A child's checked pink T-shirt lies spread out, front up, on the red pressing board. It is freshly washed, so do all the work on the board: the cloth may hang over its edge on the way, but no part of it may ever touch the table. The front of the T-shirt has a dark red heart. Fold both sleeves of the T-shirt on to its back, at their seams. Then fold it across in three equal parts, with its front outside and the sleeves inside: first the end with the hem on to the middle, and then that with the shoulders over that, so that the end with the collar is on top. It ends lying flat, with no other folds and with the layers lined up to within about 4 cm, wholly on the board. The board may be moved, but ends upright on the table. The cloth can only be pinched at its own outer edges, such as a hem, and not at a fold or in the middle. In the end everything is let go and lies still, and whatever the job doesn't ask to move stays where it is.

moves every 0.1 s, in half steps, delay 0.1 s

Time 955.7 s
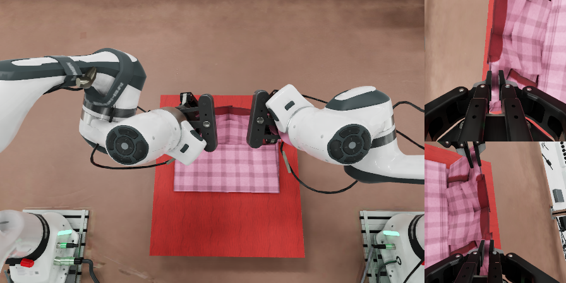C571 R529698335470578555513446583011e637585262 L491700335532579553508553416011e380586268

R519474378540494506490 L463464386542504494490
R519484366542492504490 L463472378544506492490
R519504362542490504490 L463490374546508492490
R517520360542488504490 L467504374546508492490
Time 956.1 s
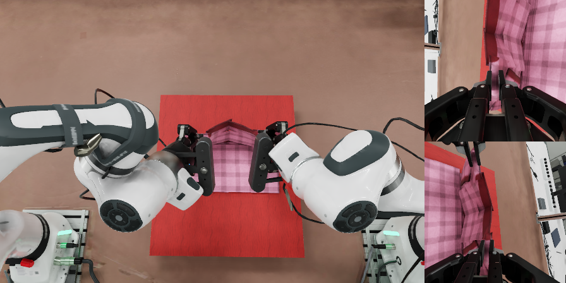C571 R529697317469566568510430571011e641585253 L490700316534568565505568427011e376585262

R515544370538488502490 L471526384544508494490
R511562378534488500490 L479542396542510494490
R503584396528488500490 L487562418536508494490
R495606410520490500490 L495578434530508494490
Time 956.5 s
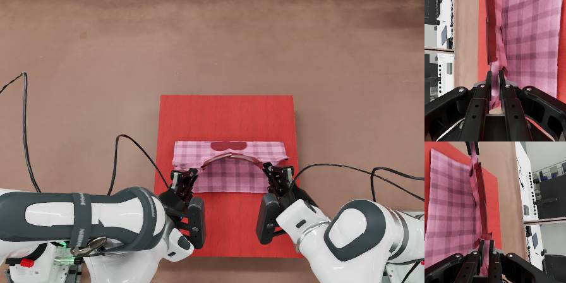C571 R532702298465550580506417555011e637586250 L486707296536555575501580441011e381586258

R491616430512492498490 L500580456524506496490
R487614444506494498490 L510570472520504496490
R480598458500496498490 L518552486516504494490
R480584466498496498490 L520536494514506492490
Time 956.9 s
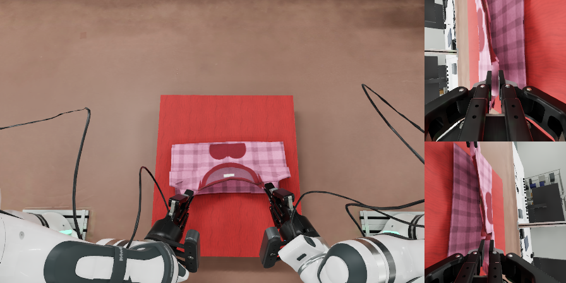C571 R533716291465544583503412547011e622587256 L483722288535550579497585447011e397588257

R482562474 L520514502512506490490
R484544478498494502490 L518498506510506490490
R486528480498494504524 L518482506508506488523
R488516482498494506524 L518472508508506486523
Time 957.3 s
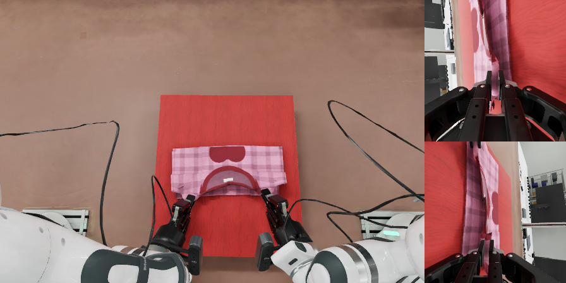C571 R532723290466544583500412547011e611590261 L484729287534550580495586448011e406591258

R490512482498494506524 L516466508508506486523
R490510484496494506512 L514466510508506486515
R492510484496494506500 L514466510508506486500
R492510484496496506500 L512468510508506486500
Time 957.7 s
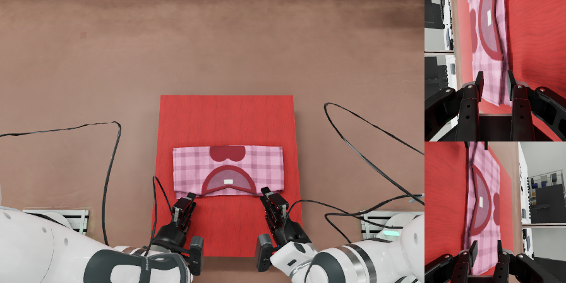C571 R532723289465544583500412547035e610590261 L485728288535549580496586449034e406591258

R496512486496496504500 L508472508508504488500
R498512490 L502478506506504492500
R500508496 L498484506
R502506500 L494490506
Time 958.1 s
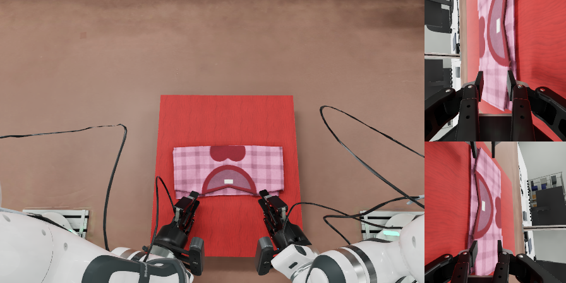C571 R531724288463544582501412548035e609590261 L487725288539545581499588452034e406591257

L494492506
L496494504
R510484484 L488484482
R518470464 L480474460
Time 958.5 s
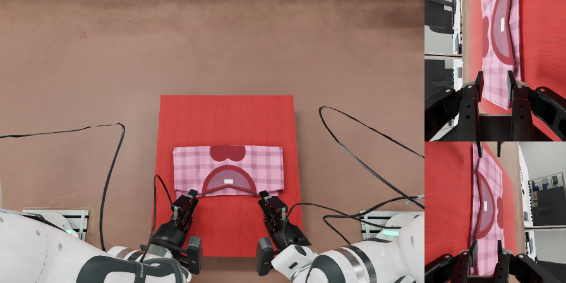C571 R531724287463545581501413549035e610590261 L486724289540543581500588453034e403590257

R531436440 L469444436
R541402424 L459418420
R541364428506500500540 L459388424500498504540
R539338442508498502540 L461370436500498504540
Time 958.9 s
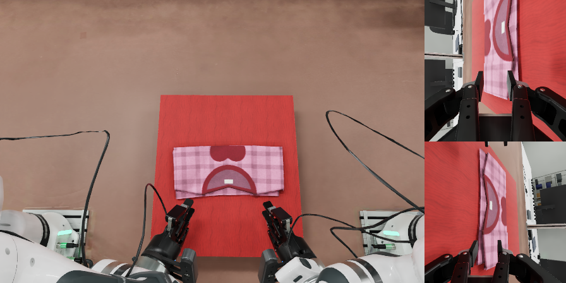C571 R534719276465548580501414551037e618589256 L482715278540544580500588452035e393588255

R536348466508498504540 L466380458500498504540
R534366482506498504538 L472400474500498504540
R532410498506498502525 L476440488500498506528
R528448506504500500512 L480476494500498506515
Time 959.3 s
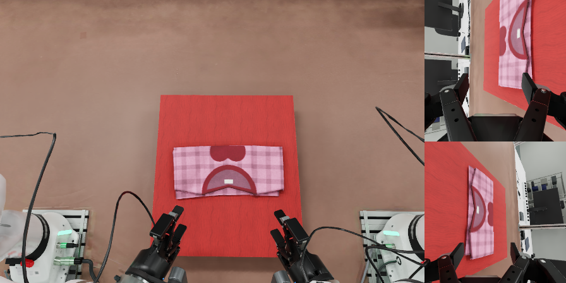C571 R535700270462544581502413549088e638586247 L480698273542543580502588452085e375586254

R524478510 L484500496500496508500
R522492510500502494500 L488512494498496510500
R520494506498502494500 L492512492498496510500
R518494506498502494500 L494510490498496510500
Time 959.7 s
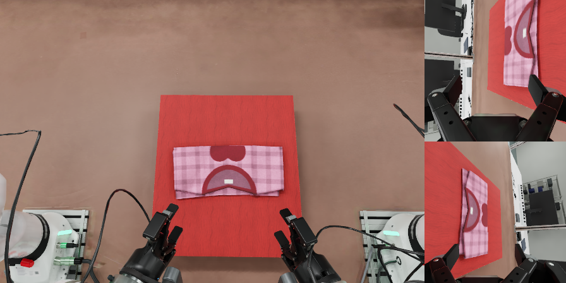C571 R537699271461544581502412548088e644587245 L478697274542543580501588453087e370586254

R514490504 L498508490498498508500
R512486504 L502504492
R508488502 L506502496
R506492500 L506502500
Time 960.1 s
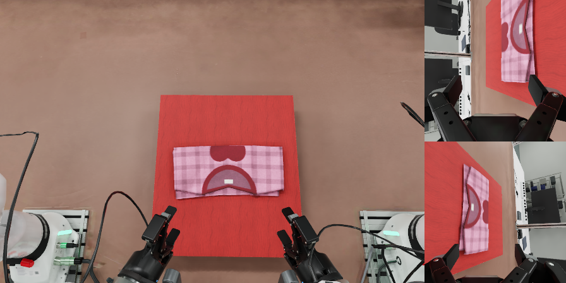C571 R538698271463545581501413549088e646587245 L477698272540544580499588452087e370586254

L504502502
L502504502
R498504500 L502504500
R496506500
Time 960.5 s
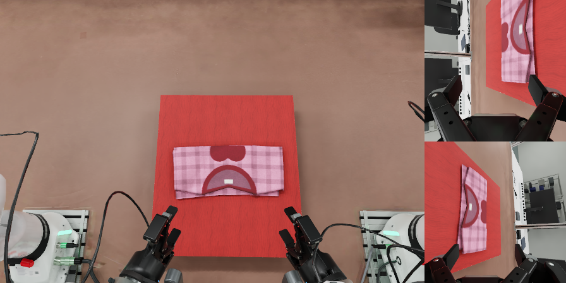C571 R539697271462544581501412548088e649587244 L478698273539545580499588452087e371586253

R496506500
R496506500
R496506498
R496506498
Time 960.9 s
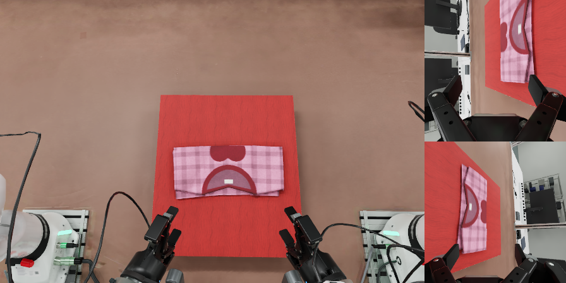C571 R539697271462544581501412548088e649587244 L478698272539545580498588452087e372586253

R496506498
R496506498
R496506498
R496506498
R496504498
R496504498
R496502500
R496500500
R496498500
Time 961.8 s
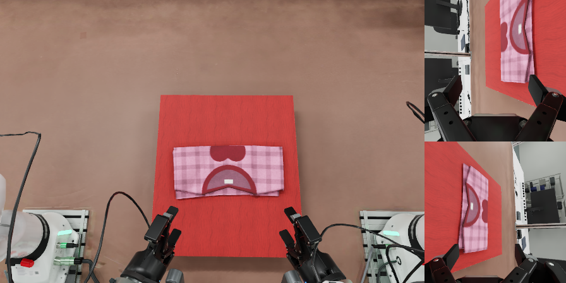C571 R539698271463545581501413549088e648587244 L478698272539545580498588452087e372586253

R496498502
R498498502
hold
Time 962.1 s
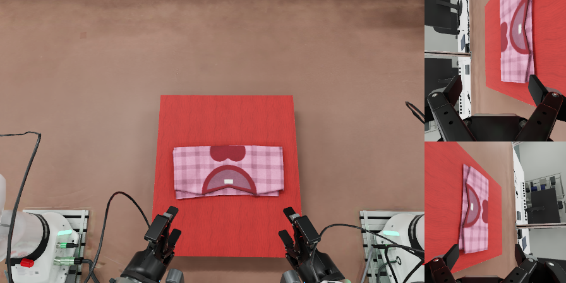C571 R538698271463545581501413549088e648587244 L478698272539545580498588452087e372586253

done
